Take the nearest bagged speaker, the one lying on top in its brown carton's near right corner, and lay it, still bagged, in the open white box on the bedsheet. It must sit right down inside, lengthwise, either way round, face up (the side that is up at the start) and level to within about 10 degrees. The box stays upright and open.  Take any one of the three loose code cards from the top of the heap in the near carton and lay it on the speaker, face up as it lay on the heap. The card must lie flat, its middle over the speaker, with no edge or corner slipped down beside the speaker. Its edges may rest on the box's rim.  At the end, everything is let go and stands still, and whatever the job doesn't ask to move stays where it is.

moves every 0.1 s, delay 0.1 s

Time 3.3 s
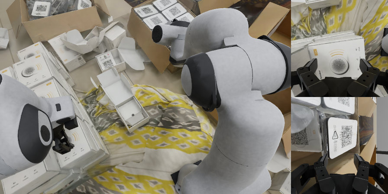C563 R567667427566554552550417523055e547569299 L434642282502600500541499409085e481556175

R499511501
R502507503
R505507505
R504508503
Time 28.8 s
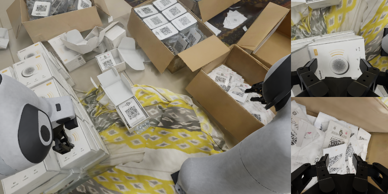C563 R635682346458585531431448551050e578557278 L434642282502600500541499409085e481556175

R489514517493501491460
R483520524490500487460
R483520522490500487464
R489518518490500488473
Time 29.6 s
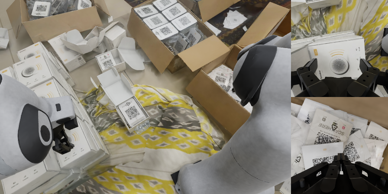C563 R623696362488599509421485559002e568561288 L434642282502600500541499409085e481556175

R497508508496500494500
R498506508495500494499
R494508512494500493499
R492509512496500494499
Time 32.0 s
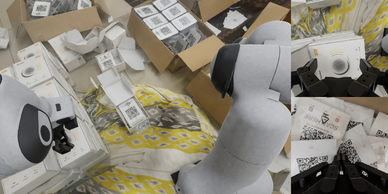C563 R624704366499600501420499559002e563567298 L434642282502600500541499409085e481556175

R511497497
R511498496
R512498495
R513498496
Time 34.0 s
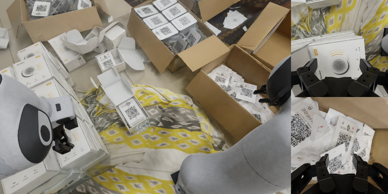C563 R645680342457584532432446551050e583559279 L434642282502600500541499409085e481556175

R496504505
R497501503
R502499497
R501499498
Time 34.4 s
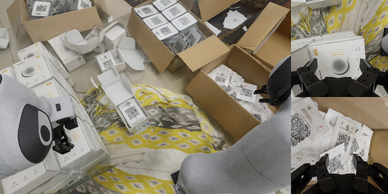C563 R645681343456584532432446550050e583560280 L434642282502600500541499409085e481556175

hold
hold
hold
hold
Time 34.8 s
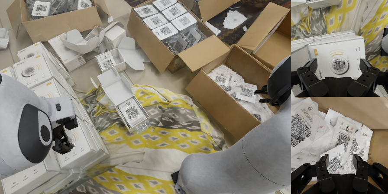C563 R645681343456584532432446550050e584560281 L434642282502600500541499409085e481556175

hold
R503511500500496499500
R507522501500491499500
R509531502500489499500
R509529504500489500500
R503519504501494500500
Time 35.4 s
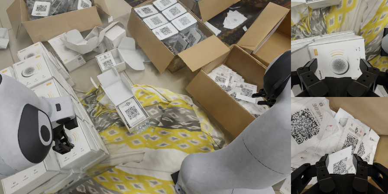C563 R648691343454585525425448540050e587565287 L434642282502600500541499409085e481556175

R499513503
R496511503
R497512503
R496512504
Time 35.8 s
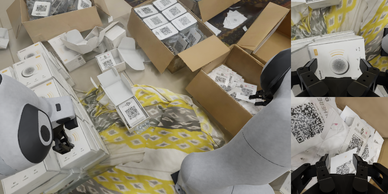C563 R647695344453585524425447539050e589568291 L434642282502600500541499409085e481556175

R496511503
R495510503
R495510503
R497507503500500500460
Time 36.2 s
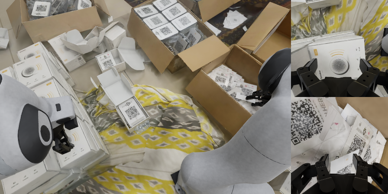C563 R645698345453585524425447539050e589570292 L434642282502600500541499409085e481556175

R497505503500500500460
R498502502500499500460
R500499501500500500463
R498492501500500500472
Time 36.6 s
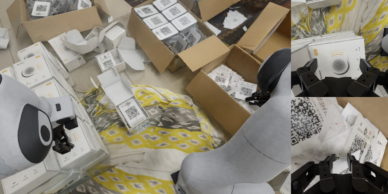C563 R645699345453585524424447539024e589570292 L434642282502600500541499409085e481556175

R497488501500500500479
R498489500499500498485
R499489498498500498490
R493479501499500499490
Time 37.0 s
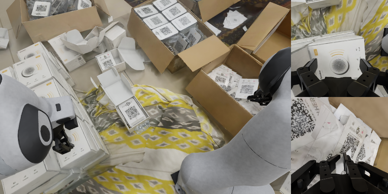C563 R643693346453585525425447538009e586566288 L434642282502600500541499409085e481556175

R490470503500500500491
R487468504500500500493
R487469504499500500494
R491483503499500500494
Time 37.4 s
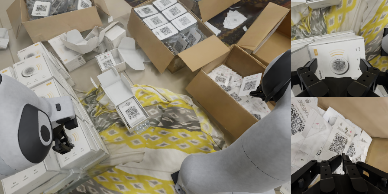C563 R640682348453585525424447538006e583561283 L434642282502600500541499409085e481556175

R496495501500500500494
R500505497
R500503499
hold
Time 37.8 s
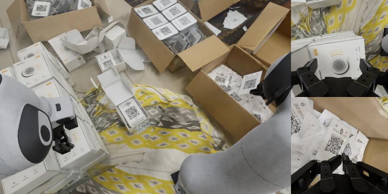C563 R638679348453585524424447539006e581559281 L434642282502600500541499409085e481556175

hold
hold
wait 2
R494483498500499501494
R487465497500497502494
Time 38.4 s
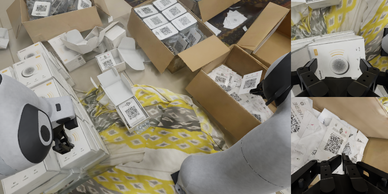C563 R637678348453585524424447538006e580558278 L434642282502600500541499409085e481556175

R482451495499496502494
R482453494499496502494
R476462493499495502494
R471465492499493503494
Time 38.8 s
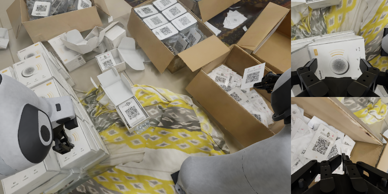C563 R631660347449583522424445534006e577554268 L434642282502600500541499409085e481556175

R460470490499491503494
R455476488499490504494
R448490487499488505494
R446497487499487505494
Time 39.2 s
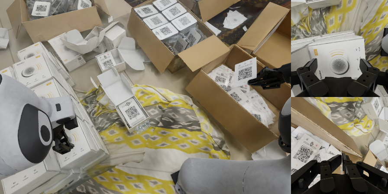C563 R611648342441579512423439521006e573550255 L434642282502600500541499409085e481556175

R446501487499487505494
R446500487499488505494
R446499486499488505494
R447500486499487505494
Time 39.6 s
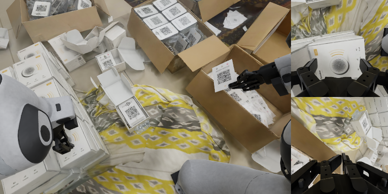C563 R591649337434575501425434510006e570549249 L434642282502600500541499409085e481556175

R446503487499487505494
R447505487500488505494
R447507487500488505494
R447508487500488505494
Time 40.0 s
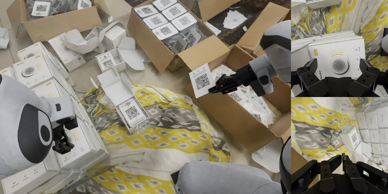C563 R565650330429569485431428495006e568549245 L434642282502600500541499409085e481556175

R447512489499488505494
R447515489500488505494
R449519490500488504494
R450520490500489504494
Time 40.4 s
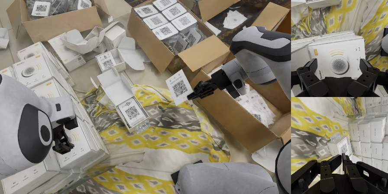C563 R546655325428564473438423484006e567549246 L434642282502600500541499409085e481556175

R451523491499489505494
R452525491500489505494
R453527491500489505494
R452526491500489504494
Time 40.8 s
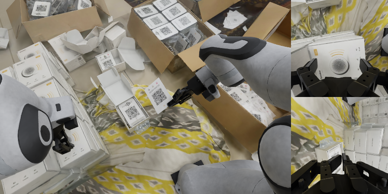C563 R526664320429558460447419475006e563549255 L434642282502600500541499409085e481556175

R456524492499490504494
R461522494500491504494
R470517496500493503494
R476513496500495502494
